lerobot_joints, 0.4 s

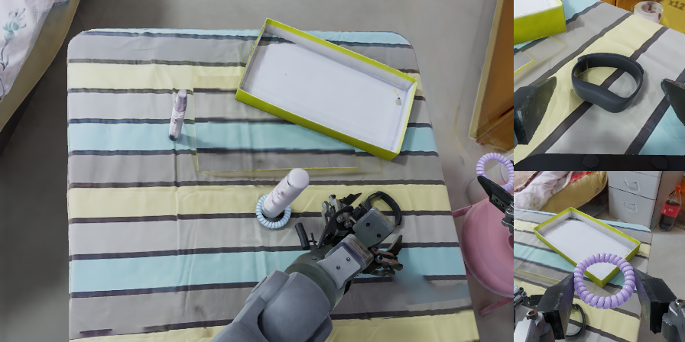R joints -112 38 37 120 40 -3 1, 369 -269 208, 80 33 -50, 38 -92 0, 53. L joints 64 -82 18 -77 1 7 5, 367 -177 22, 54 -68 -50, -78 -63 1, 88. Camera 140 201 850, 34 -21 -92, -8 -98 19
{"right_j1.pos": -112.3, "right_j2.pos": 38.1, "right_j3.pos": 36.5, "right_j4.pos": 119.7, "right_j5.pos": 40.0, "right_j6.pos": -2.8, "right_j7.pos": 1.1, "right_grip.pos": 60, "left_j1.pos": 63.8, "left_j2.pos": -81.8, "left_j3.pos": 17.6, "left_j4.pos": -77.5, "left_j5.pos": 1.0, "left_j6.pos": 6.8, "left_j7.pos": 5.3, "left_grip.pos": 99}

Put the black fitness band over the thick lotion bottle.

{"right_j1.pos": -112.3, "right_j2.pos": 38.1, "right_j3.pos": 36.5, "right_j4.pos": 119.7, "right_j5.pos": 40.0, "right_j6.pos": -2.8, "right_j7.pos": 1.1, "right_grip.pos": 48, "left_j1.pos": 59.5, "left_j2.pos": -83.1, "left_j3.pos": 21.6, "left_j4.pos": -72.4, "left_j5.pos": -2.3, "left_j6.pos": 5.8, "left_j7.pos": 2.4, "left_grip.pos": 62}
